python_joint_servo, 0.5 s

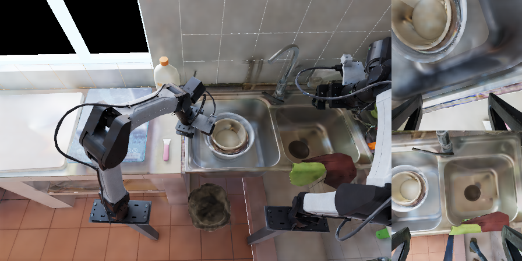R joints -13 77 98 -84 -6 -12, 276 -354 489, 48 0 -88, 1 -100 1, 98. L joints -36 105 79 -50 7 73, 306 60 268, 12 -24 -96, -93 32 -20, 71. Camera -157 31 1011, 52 2 -85, 4 -100 -1
right.servo_j([-0.221, 1.341, 1.718, -1.461, -0.102, -0.202])
right.gripper.move(0.098)
left.servo_j([-0.635, 1.838, 1.387, -0.876, 0.121, 1.277])
left.gripper.move(0.071)

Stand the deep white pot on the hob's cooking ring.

left.servo_j([-0.751, 2.153, 1.535, -0.758, 0.147, 1.613])
left.gripper.move(0.040)
